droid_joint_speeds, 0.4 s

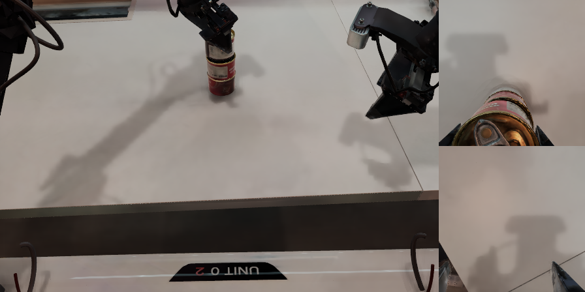R joints 3 73 56 -59 -21 -58, 251 -231 114, 18 36 -91, 89 -45 -1, 75. L joints -32 130 120 -60 11 31, 428 -3 105, 16 -36 -92, -91 -42 1, 52. Camera -177 -9 479, 68 2 -73, -1 -100 -3

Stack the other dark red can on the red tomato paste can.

[0.00, 0.00, 0.00, 0.00, 0.00, 0.00, 0.14, 0.00, -0.01, -0.02, 0.02, 0.00, 0.00, 0.59]
